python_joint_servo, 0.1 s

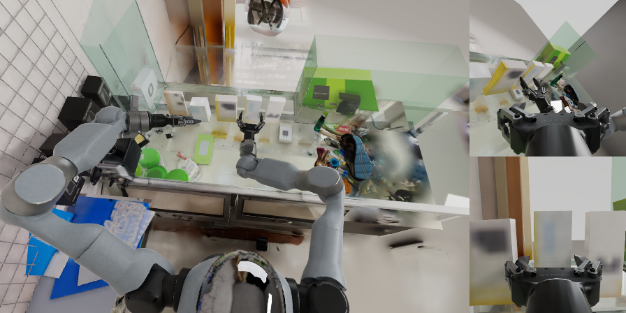R joints -166 -80 91 73 89 33 66, 763 -11 88, 100 -2 3, -2 -100 -3, 87. L joints 103 43 -35 -84 -137 23 57, 573 204 256, 37 -86 -36, -54 -51 67, 101. Camera 43 18 1038, 44 3 -90, 9 -100 1
right.servo_j([-2.898, -1.402, 1.583, 1.268, 1.551, 0.574, 1.144])
right.gripper.move(0.087)
left.servo_j([1.789, 0.751, -0.604, -1.460, -2.395, 0.403, 0.999])
left.gripper.move(0.101)

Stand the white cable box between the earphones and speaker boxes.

right.servo_j([-2.879, -1.376, 1.557, 1.388, 1.497, 0.593, 1.252])
right.gripper.move(0.089)
left.gripper.move(0.102)
